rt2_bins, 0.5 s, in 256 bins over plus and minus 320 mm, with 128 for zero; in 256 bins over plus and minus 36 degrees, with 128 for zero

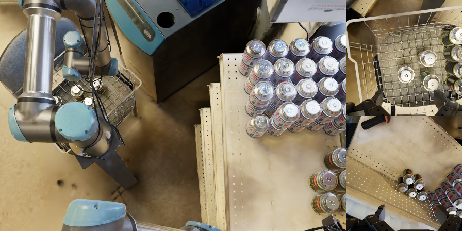R 373 -358 398, 46 4 -89, 0 100 5, 87. L 147 727 -404, 0 0 -100, -100 -5 0, 87. Camera 57 -122 1312, 16 24 -96, 82 -57 0

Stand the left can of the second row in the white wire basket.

0 128 128 128 128 128 128 0 128 128 138 128 128 128 0
